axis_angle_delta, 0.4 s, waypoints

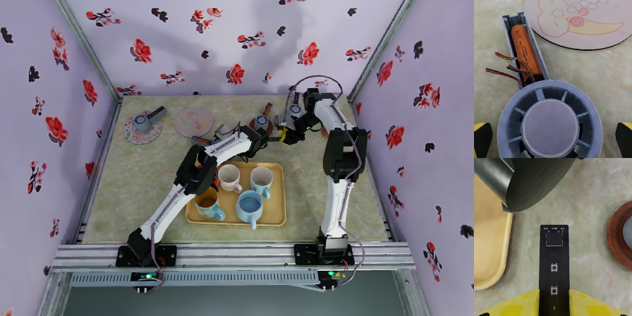R 429 -190 102, -2 58 -81, 100 2 -1, 20. L 438 59 37, 51 62 -60, 79 -62 3, 92. Camera -168 2 960, 51 -1 -86, -1 -100 1

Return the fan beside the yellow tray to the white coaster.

right position: 0.0 0.0 0.0; rotation: 0.05 0.03 1.00 0.7; gripper: 0.0
left position: 0.0 0.6 0.5; rotation: 0.96 -0.20 -0.20 4.3; gripper: 9.3
